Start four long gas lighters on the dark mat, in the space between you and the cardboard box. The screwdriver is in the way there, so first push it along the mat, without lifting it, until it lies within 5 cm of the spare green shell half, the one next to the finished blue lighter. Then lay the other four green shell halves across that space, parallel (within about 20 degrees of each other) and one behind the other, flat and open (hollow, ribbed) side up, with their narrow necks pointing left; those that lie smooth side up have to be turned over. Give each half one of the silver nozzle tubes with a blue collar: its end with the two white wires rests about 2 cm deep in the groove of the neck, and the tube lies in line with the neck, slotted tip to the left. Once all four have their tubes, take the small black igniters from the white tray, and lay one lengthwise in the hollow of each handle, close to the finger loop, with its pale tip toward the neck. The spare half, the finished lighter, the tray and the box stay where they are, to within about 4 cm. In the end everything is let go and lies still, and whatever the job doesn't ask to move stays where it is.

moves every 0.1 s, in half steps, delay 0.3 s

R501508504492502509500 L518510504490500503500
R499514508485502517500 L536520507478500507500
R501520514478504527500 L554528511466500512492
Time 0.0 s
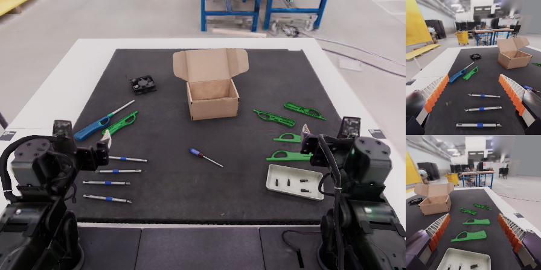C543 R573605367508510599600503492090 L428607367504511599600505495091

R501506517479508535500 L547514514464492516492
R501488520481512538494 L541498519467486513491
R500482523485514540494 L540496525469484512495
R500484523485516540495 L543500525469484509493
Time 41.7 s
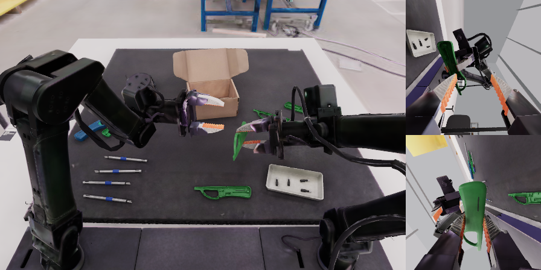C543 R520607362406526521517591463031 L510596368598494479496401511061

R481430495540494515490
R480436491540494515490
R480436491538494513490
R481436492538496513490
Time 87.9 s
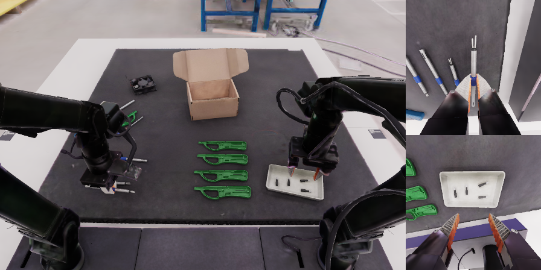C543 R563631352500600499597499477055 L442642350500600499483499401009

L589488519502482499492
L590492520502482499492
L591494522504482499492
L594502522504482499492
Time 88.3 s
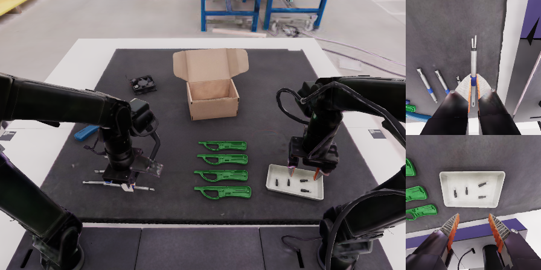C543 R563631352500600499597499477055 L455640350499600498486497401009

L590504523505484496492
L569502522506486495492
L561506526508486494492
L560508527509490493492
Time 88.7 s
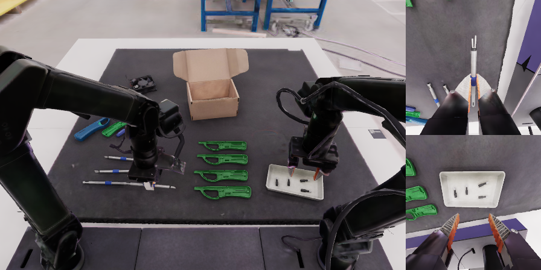C543 R563631352500600499597499477055 L468642351497600496491495401009

L564512529509492493492
L561510528509494493492
L550504527511494491492
L545502525511496491492
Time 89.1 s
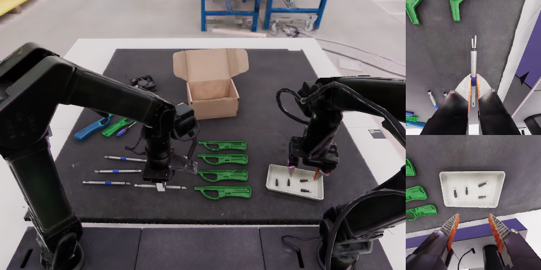C543 R563631352500600499597499477055 L473644352496600495496495400009

L541504523509498493492
L541506523509498493492
L541508523508498491492
L541506523508498491492
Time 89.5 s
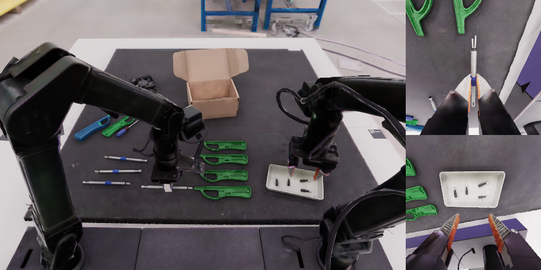C543 R563631352500600499597499477055 L476646353496600495498495400009

L543506525508500491492
L541502523509500493492
L536498520511500491492
L533496520509500493492
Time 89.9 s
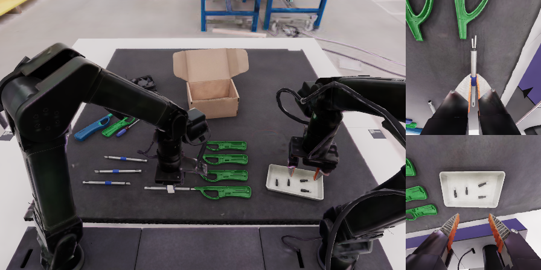C543 R563631352500600499597499477055 L478648354496600495499495400009

L531496519508500491492
L528496519508500491492
L528496519508500491492
L524496514508500494492
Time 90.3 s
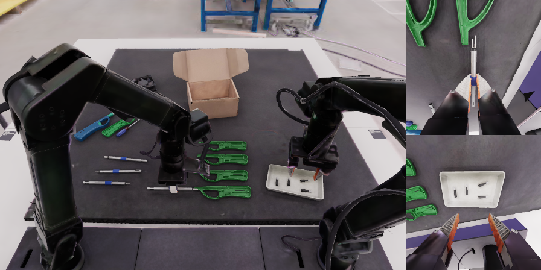C543 R563631352500600499597499476055 L479649354496600495498495400009

L517496509505500496492
L509498505
hold
hold
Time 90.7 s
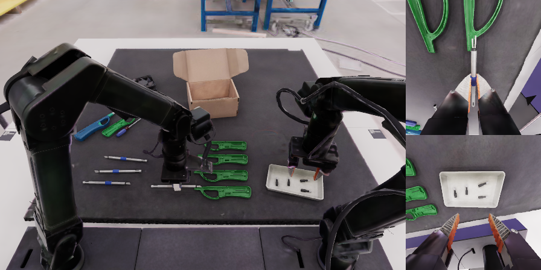C543 R563631352500600499597499477055 L483648356499600499498499400009

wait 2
L500506500
L502512503
L504512502
L505510503
L508508504
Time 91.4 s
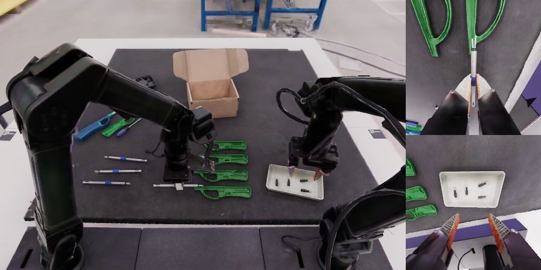C543 R563631352500600499597499477055 L483649356499600499498499400009

L507506505
L504504502
hold
hold
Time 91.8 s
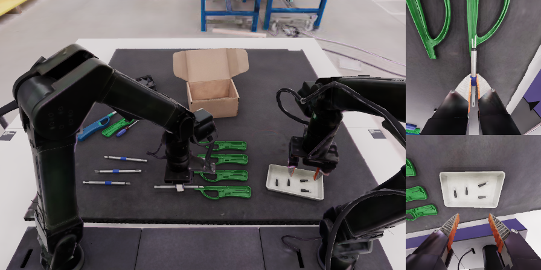C543 R563631352500600499597499476055 L484650356499600498499498400009

hold
L502500499500500500522
L502500499500500500522
L502500499500500500517
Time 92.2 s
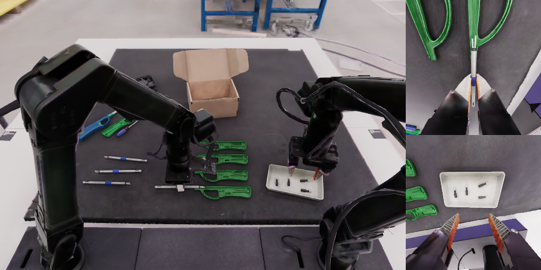C543 R563631352500600499597499476055 L484651357499600498499498400009

hold
hold
hold
L501478502
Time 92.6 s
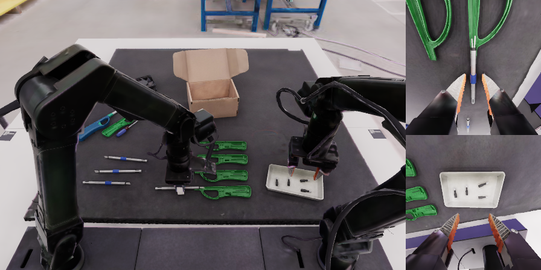C543 R563631352500600499597499476055 L484651356499600499499499400030

L500458503
L478442502
L449434494
L420440492
L401452494
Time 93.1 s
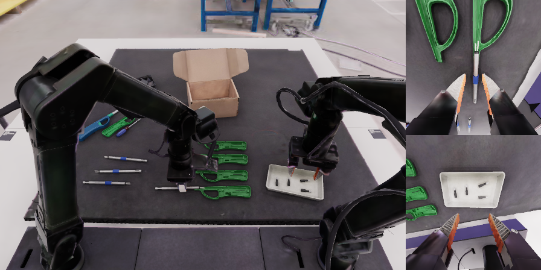C543 R563631352500600499597499476055 L486648358500600500499500400030

L386474485495504504500
L384486479492508506500
L390490480494510505500
L395490484495512504500
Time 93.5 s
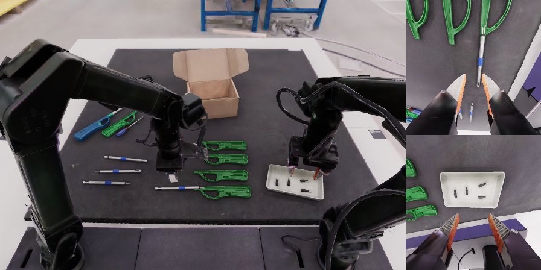C543 R563631352500600499597499476055 L475641360502600501502501400030

L397494482495512504500
L397496482495512504500
L398500481497514502500
L400504480496514501500
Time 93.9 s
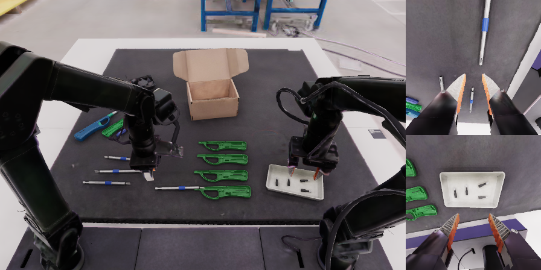C543 R563631352500600499597499476055 L460640361501600501503501400030

L404510482496514501500
L410512487497514500500
L439510487500514500500
L453514492502514499500
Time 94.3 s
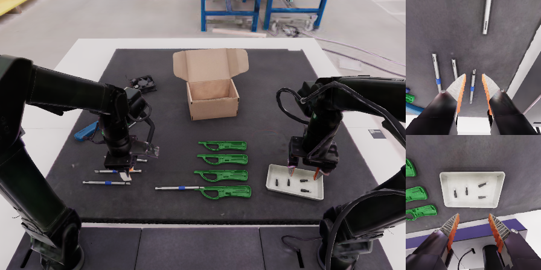C543 R563631352500600499597499476055 L444641361500600499503499400030

L462518494503514498500
L461522495502512499500
L469520494500508500500
L483524491500508500500
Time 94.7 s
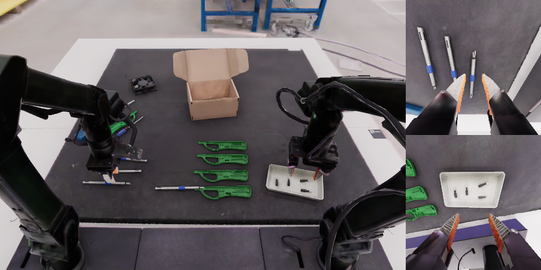C543 R563631352500600499597499476055 L435643361500600499500499400030

L488530489497508500500
L489532486494506499500
L487530487496504501500
L490522485
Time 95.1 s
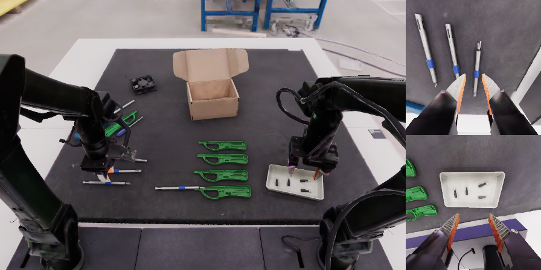C543 R563631352500600499597499476055 L432646363500600501498501400030

L490522485
L492524486
L493526485
L492520481
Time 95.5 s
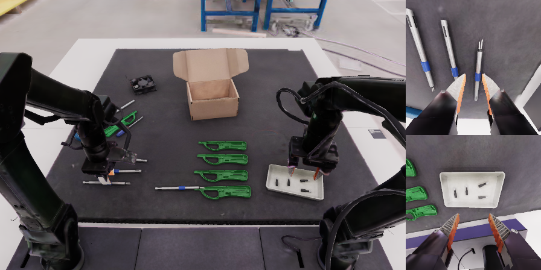C543 R563631352500600499597499476055 L432648364500600501497501400030

L492514481
L492510481
L492510481
L491510479494502499500
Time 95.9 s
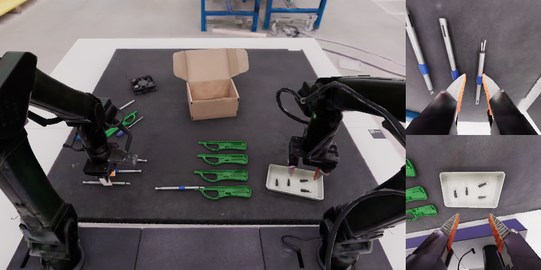C543 R563631352500600499597499476055 L432650364500600501497501400030

L493510478494502499500
L494508482
L497504490
L499500496
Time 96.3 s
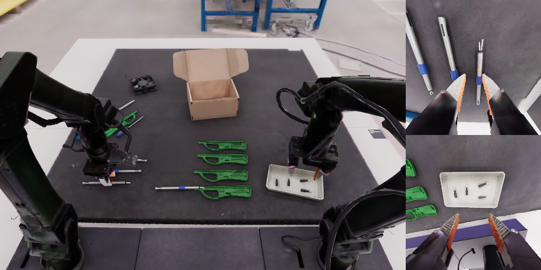C543 R563631352500600499597499476055 L431651363500600500497500400030

hold
hold
hold
hold
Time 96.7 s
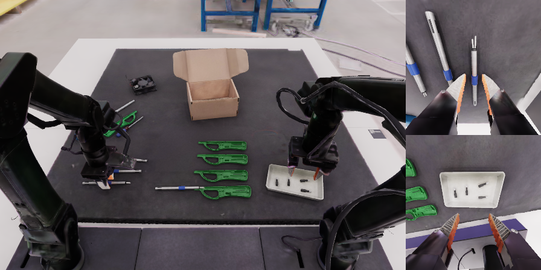C543 R563631352500600499597499476055 L431652362500600499496499400030

L500498500500500500470
L500498500500500500470
L500498500500500500489
L500498500500500500492
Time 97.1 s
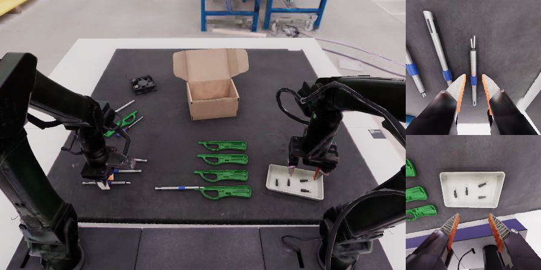C543 R563631352500600499597499476055 L431652362500600499496499400011

L500498500500500500492
L500498500500500500492
hold
hold
